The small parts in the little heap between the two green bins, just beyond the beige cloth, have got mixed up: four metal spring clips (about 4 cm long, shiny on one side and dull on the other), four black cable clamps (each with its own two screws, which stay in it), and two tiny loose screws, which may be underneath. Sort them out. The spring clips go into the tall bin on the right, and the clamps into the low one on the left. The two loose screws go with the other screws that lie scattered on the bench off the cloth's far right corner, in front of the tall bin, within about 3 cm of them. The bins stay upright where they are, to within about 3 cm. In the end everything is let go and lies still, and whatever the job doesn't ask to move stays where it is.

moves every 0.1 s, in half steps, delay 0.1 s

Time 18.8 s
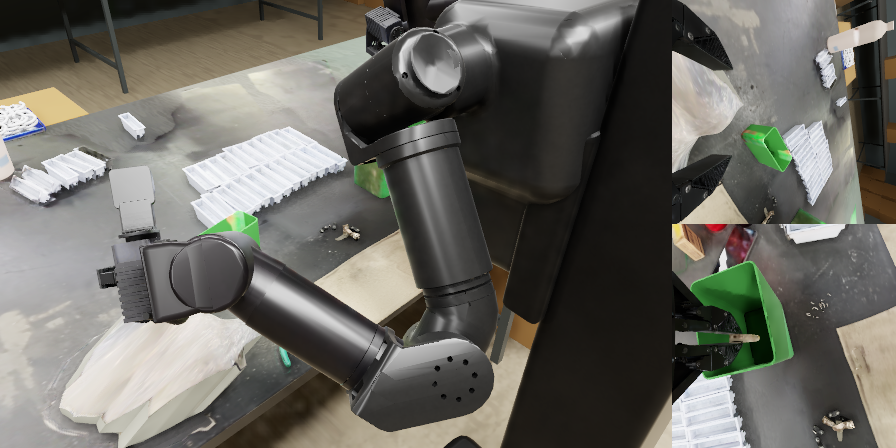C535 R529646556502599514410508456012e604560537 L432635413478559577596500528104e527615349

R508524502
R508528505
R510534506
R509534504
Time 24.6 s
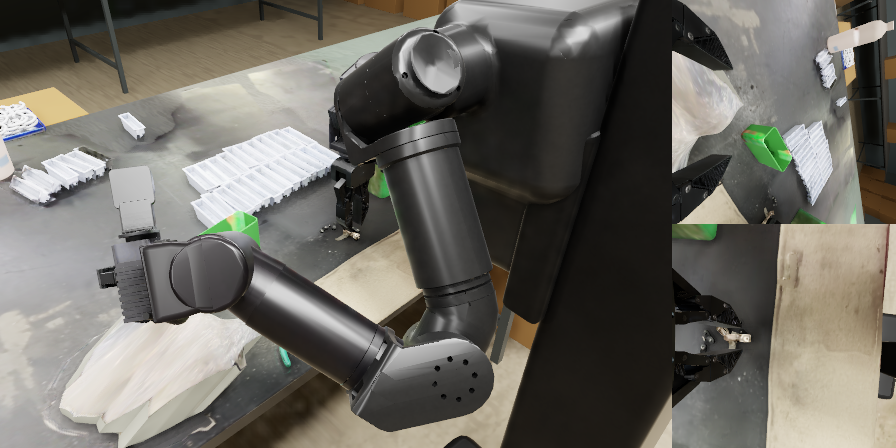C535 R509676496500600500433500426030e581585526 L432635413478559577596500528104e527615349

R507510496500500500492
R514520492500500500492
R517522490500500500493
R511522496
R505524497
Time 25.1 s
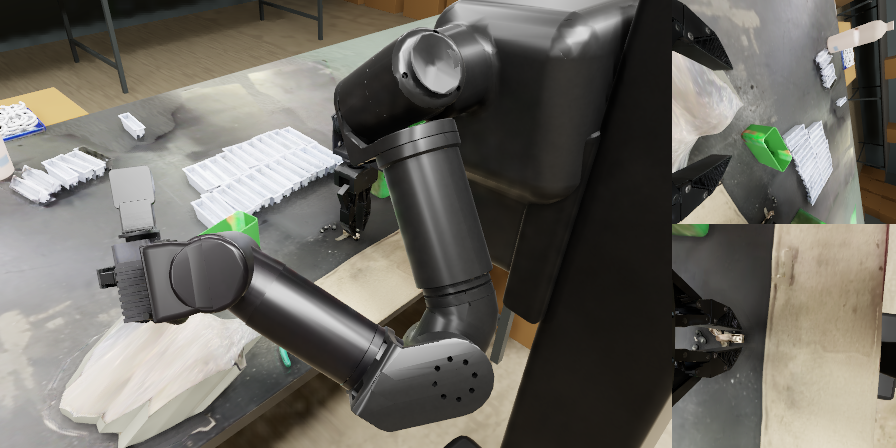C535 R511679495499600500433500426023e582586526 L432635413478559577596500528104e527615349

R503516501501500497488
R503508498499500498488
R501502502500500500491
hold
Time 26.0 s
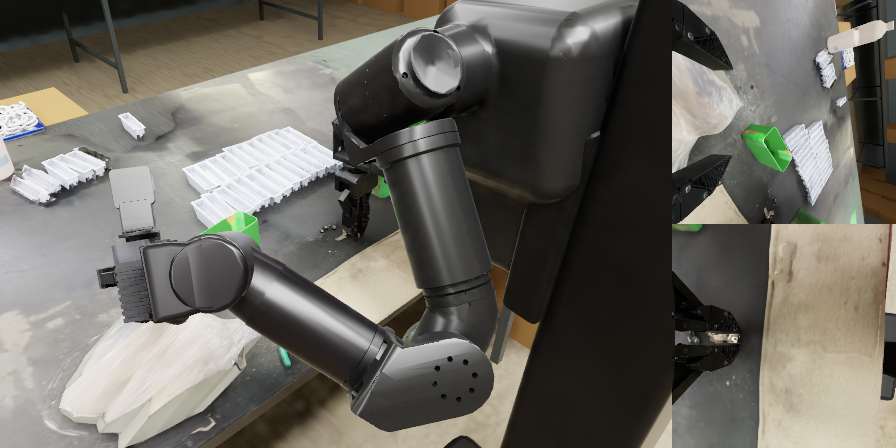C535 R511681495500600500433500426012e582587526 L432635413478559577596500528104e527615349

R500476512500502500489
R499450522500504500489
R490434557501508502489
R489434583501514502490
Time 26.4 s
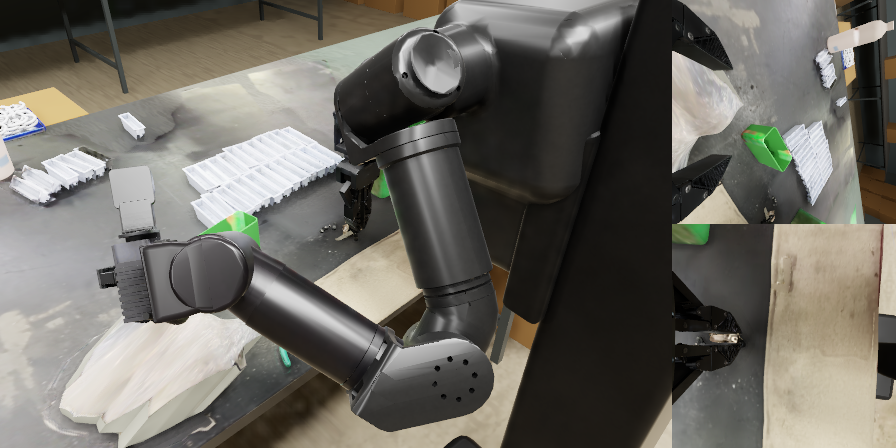C535 R512676498501600499432500427012e584584527 L432635413478559577596500528104e527615349

R489436599501518502490
R489438595501516502490
R490462557502510503490
R492484521
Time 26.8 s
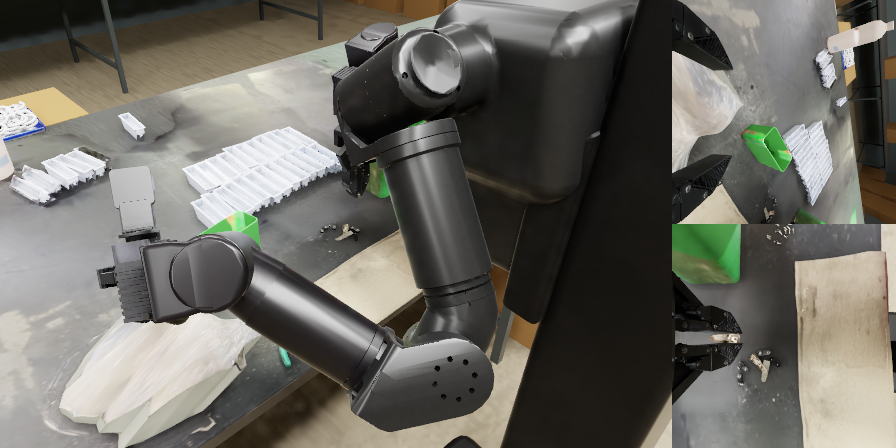C535 R511665515501600500425500434012e587577531 L432635413478559577596500528104e527615349

R497496499
R496496498
R496496498
R497496499
R497498499
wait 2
R508464521
R518430543500500504490
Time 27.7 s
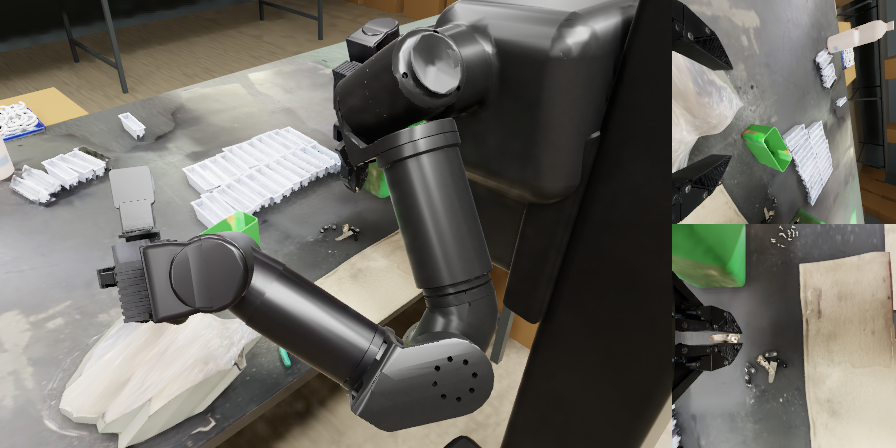C535 R511663516500600499424500435012e588575532 L432635413478559577596500528104e527615349

R521408562503500510490
R525406562502500508490
R525406565502500508490
R524408567502500508490
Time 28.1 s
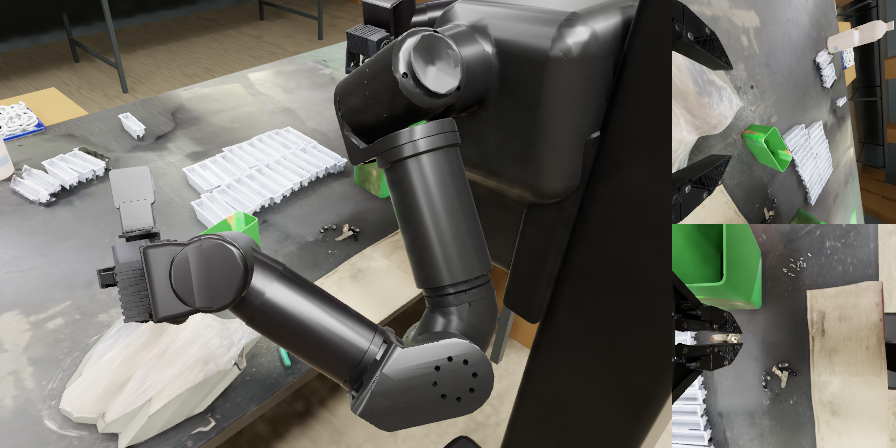C535 R516645527495600499424496435012e597568536 L432635413478559577596500528104e527615349

R531418575502500508490
R534430589502502508490
R536440588502504508490
R533446583502502508490
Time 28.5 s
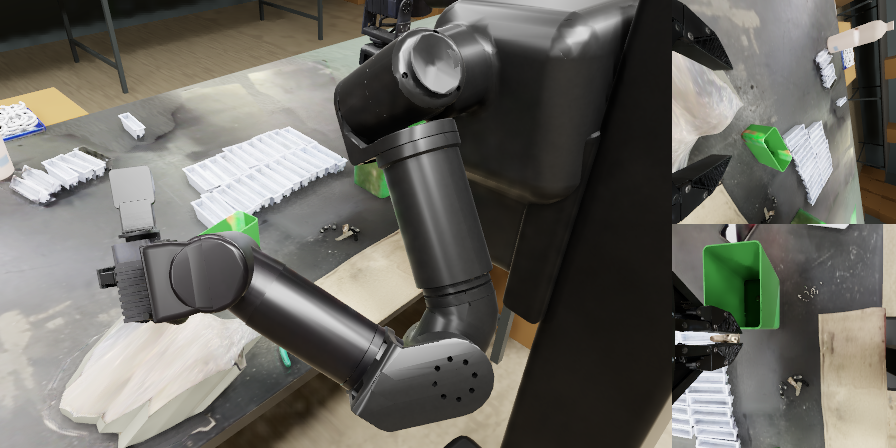C535 R522630541490600500425493434012e604560537 L432635413478559577596500528104e527615349

R520480549
R508512521
R505530504
R507532503
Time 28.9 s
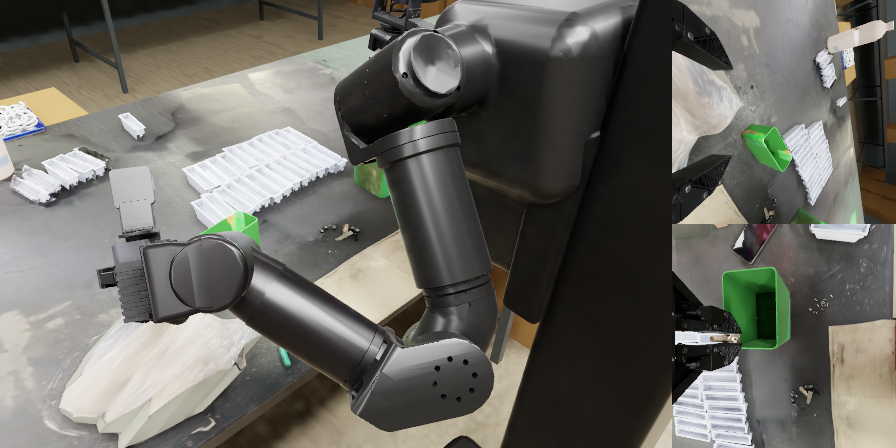C535 R526627550487599501425491435012e607558537 L432635413478559577596500528104e527615349

R505532501
R505532501
R505532504
R505532504
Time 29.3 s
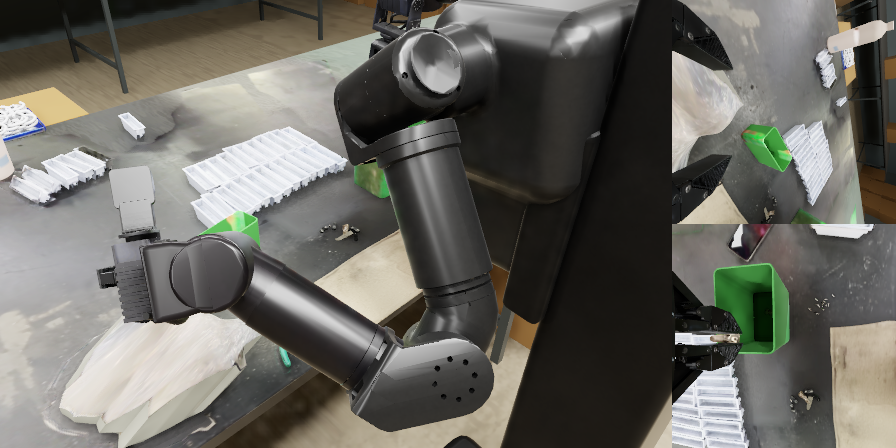C535 R526633551487599501425491435012e607561537 L432635413478559577596500528104e527615349

R503524501
R504524500
R504528502
R505532501
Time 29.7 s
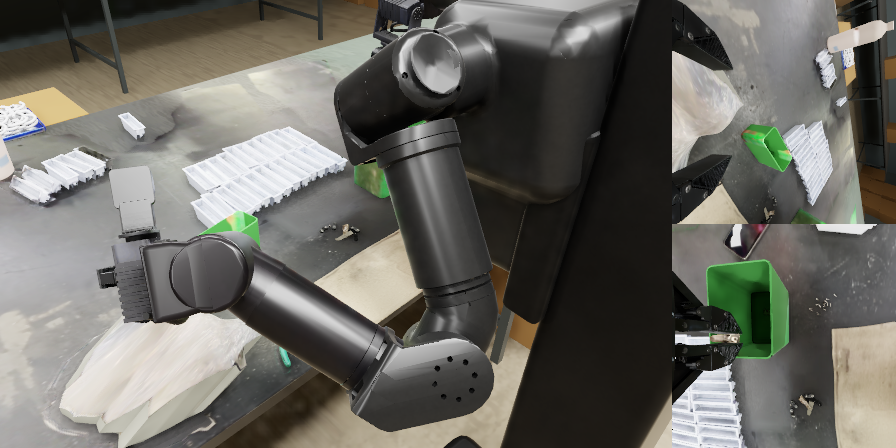C535 R527638552487599501425491435011e607563537 L432635413478559577596500528104e527615349

R505532501
R505532501
R505532501
R503532501
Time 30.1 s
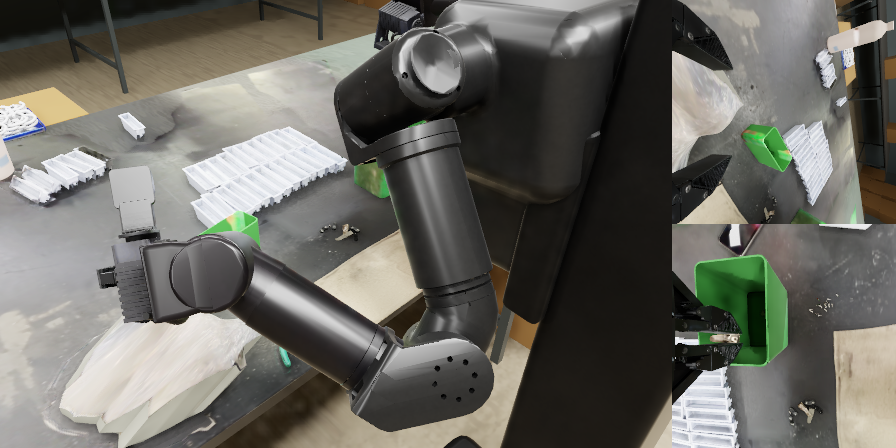C535 R528644553487599501425491435011e607565537 L432635413478559577596500528104e527615349

R503532501
R504522500
R504522500
R504528502
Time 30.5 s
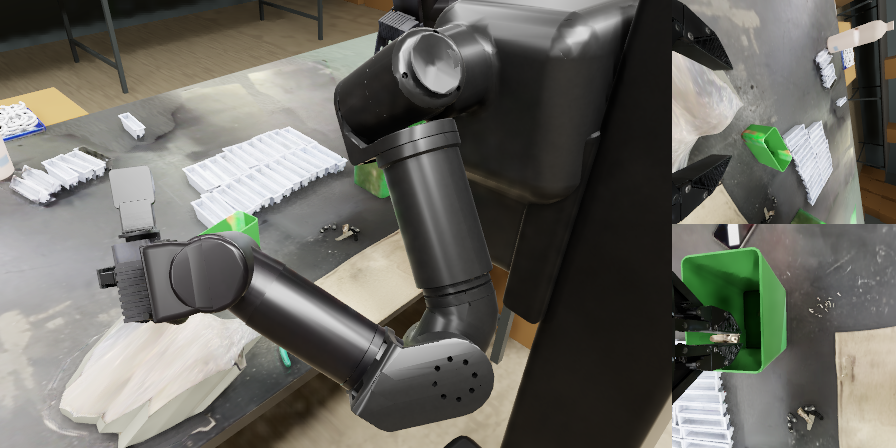C535 R528649553487599501425491435011e606567536 L432635413478559577596500528104e527615349

R505532501
R505532501
R505532501
R504532500
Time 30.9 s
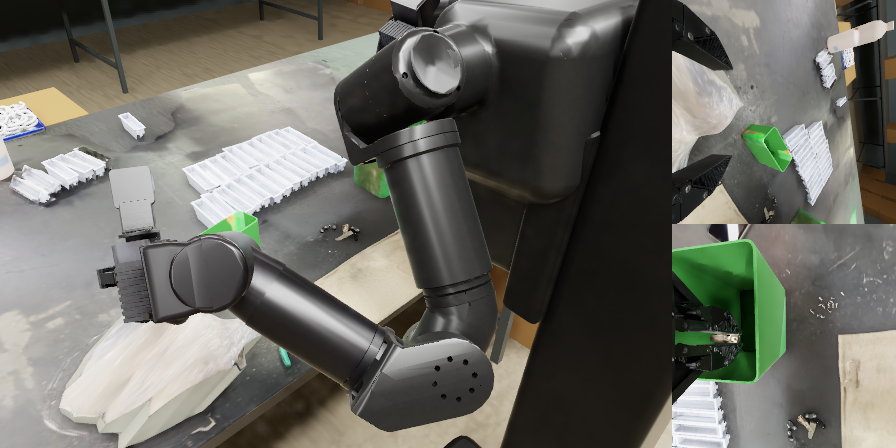C535 R528655554487599501425491435011e606569536 L432635413478559577596500528104e527615349

R504532500
R505534501
R505526501
R506524499
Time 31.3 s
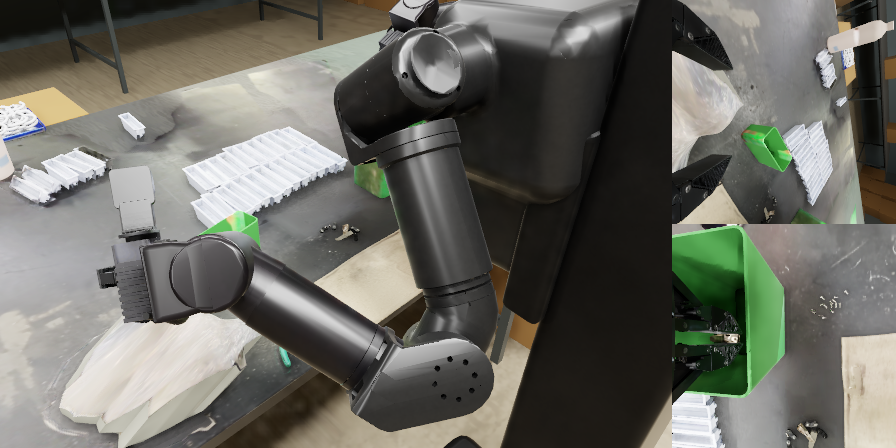C535 R529660555487599501425491435011e605571535 L432635413478559577596500528104e527615349

R506530499
R507534500
R507534500
R505534501
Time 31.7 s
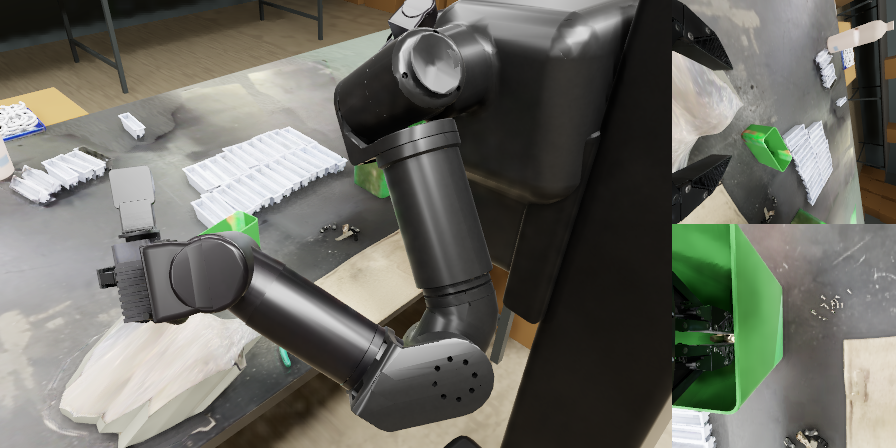C535 R529665555487599501425491435011e604573535 L432635413478559577596500528104e527615349

R505534501
R507534500
R508534502
R507526500
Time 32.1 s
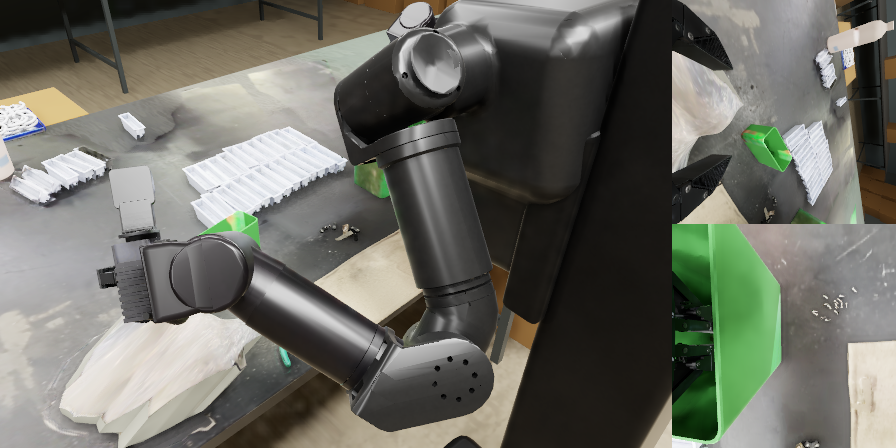C535 R530671556487599501425491435011e603575534 L432635413478559577596500528104e527615349

R504526500
R505530501
R507534500
R507522500499500498514
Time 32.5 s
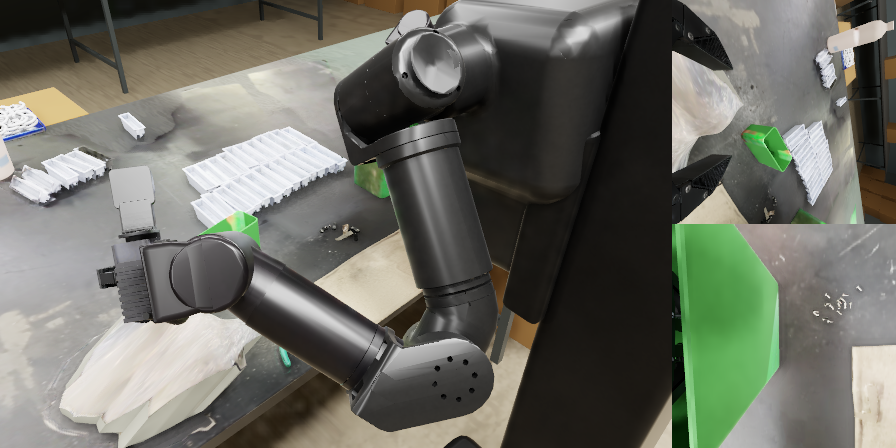C535 R530676557487599501425491435011e602577534 L432635413478559577596500528104e527615349

R505508497499500498512
R503500498499500498510
R503498498
R501456497
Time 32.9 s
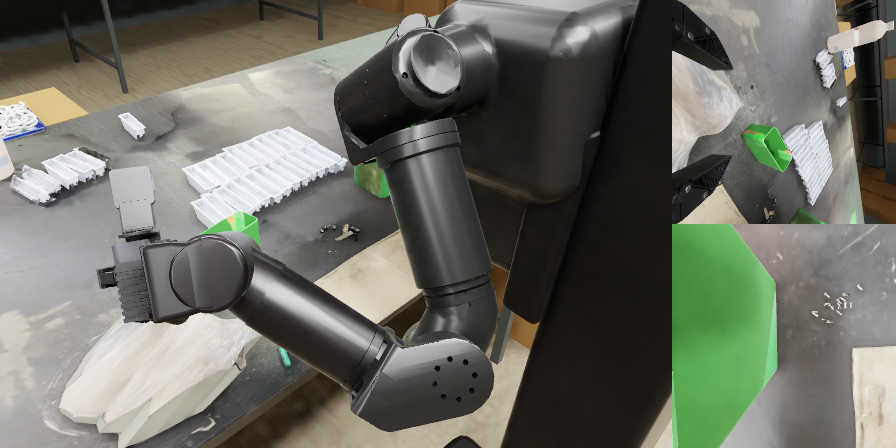C535 R531677556487599501425490435022e602577534 L432635413478559577596500528104e527615349

R497414495
R490388499
R492384498
R492384498
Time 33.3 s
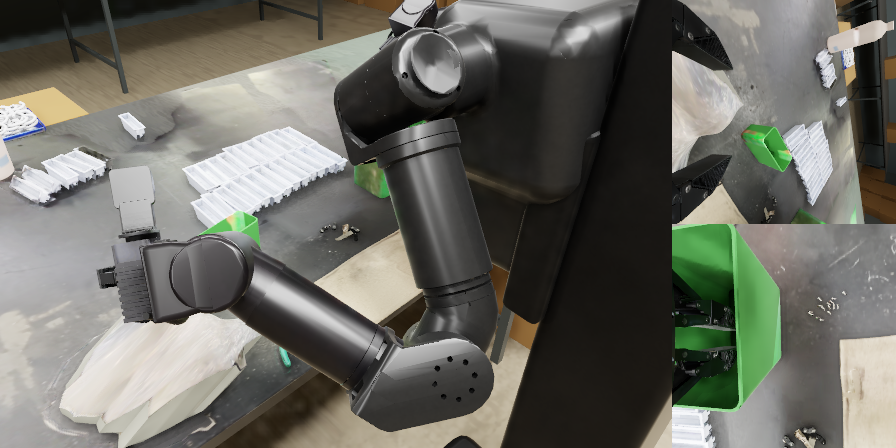C535 R530660555488599500424491435022e605571535 L432635413478559577596500528104e527615349

R492384498
R487386487503500501509
R485390479503500501509
R477398465503498501506
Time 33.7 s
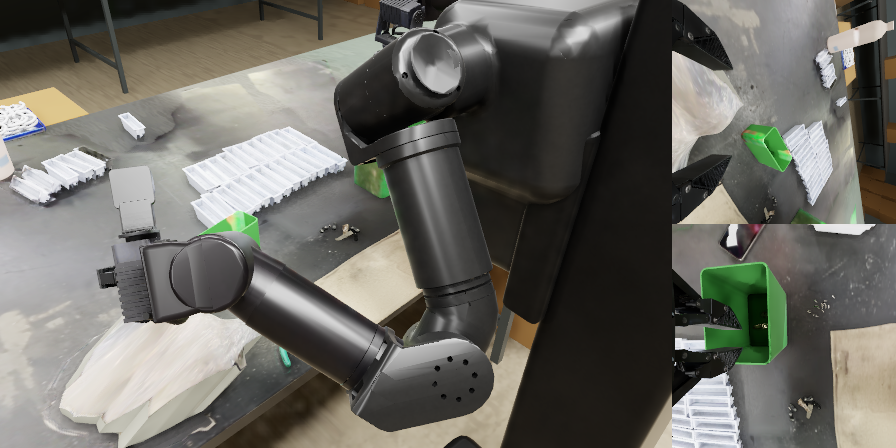C535 R528637552488599500424490436026e607562537 L432635413478559577596500528104e527615349

R473400458
R471406452
R472408454
R484448473
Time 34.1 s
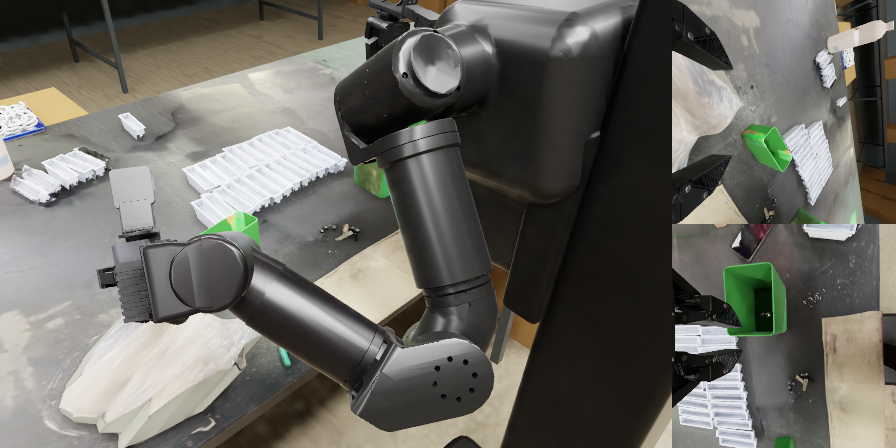C535 R523616543487599500424490436030e607555537 L432635413478559577596500528104e527615349

R494484494
hold
hold
L516476535496514500460
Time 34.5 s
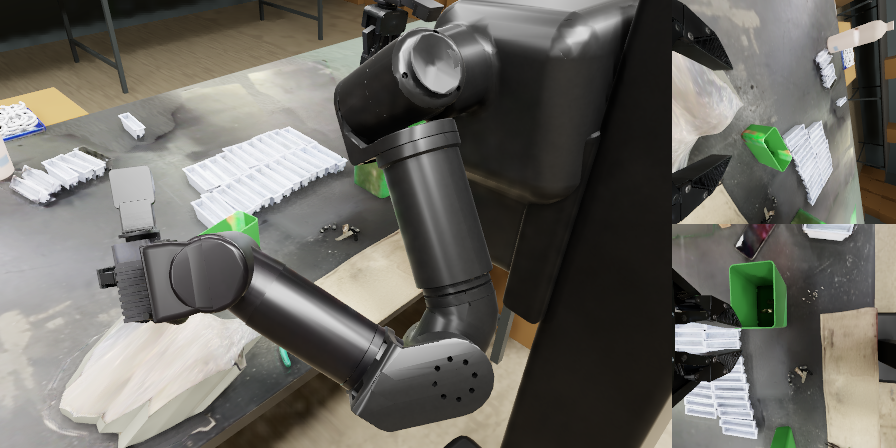C535 R521612540487599501425490435030e606552537 L432635413478559577596500528104e526615348

L532452569488528500460
L541436592485536502460
L540434595486538504460
L541432596486538504463
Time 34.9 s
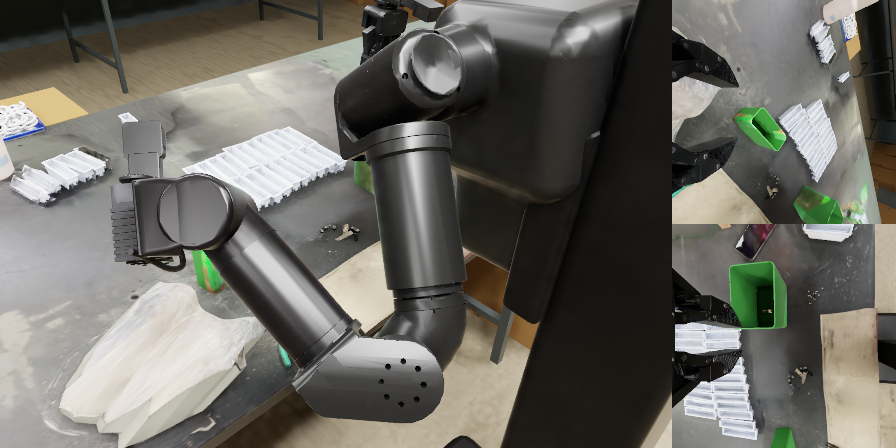C535 R521612541487599501425491435030e606552537 L438626426492565575599499511063e512612345

L541430596486538504473
L540430595486538504485
L535434591487538505495e336430542
L517456553492522507500
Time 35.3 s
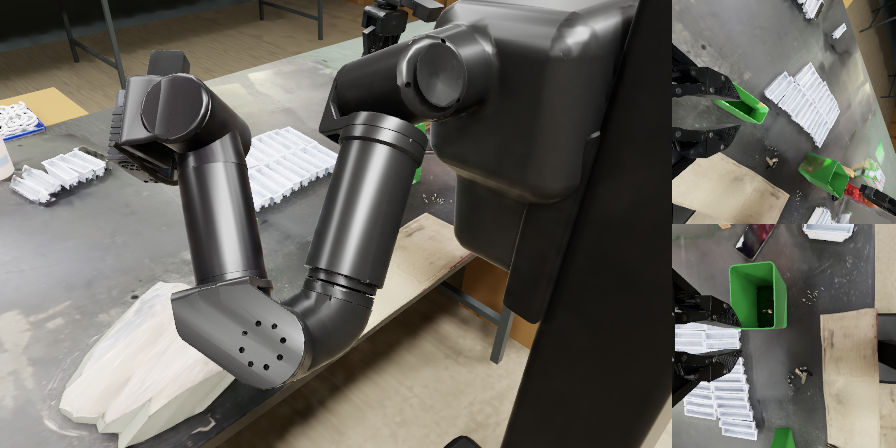C535 R521612541487599501425491435030e606552537 L448614445512573568599498485032e484604346

L498480515497506507500
L499496503
hold
hold
